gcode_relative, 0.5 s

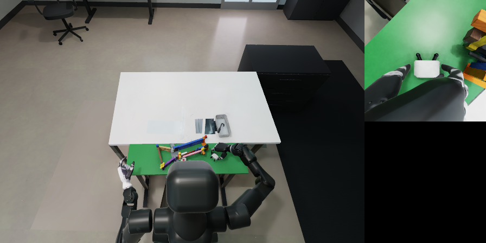R 419 -229 29, -24 26 -94, 73 68 0, 53, tips 2 81 169, 2 149 186, -10 96 122, -27 101 119, -48 106 117. L 360 342 168, 77 -49 41, 55 83 -3, 54, tips -5 91 166, -4 160 173, 7 110 114, 24 113 115, 42 111 114. Camera -88 40 1249, 56 -3 -83, -4 -100 1

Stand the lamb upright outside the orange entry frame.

T1 G91 G1 X0.4 Y1.8 Z-10.6 A0.2 B-0.3 C-0.2 S52.7
T2 G91 G1 X0.0 Y0.0 Z0.0 A0.0 B0.0 C0.0 S56.6
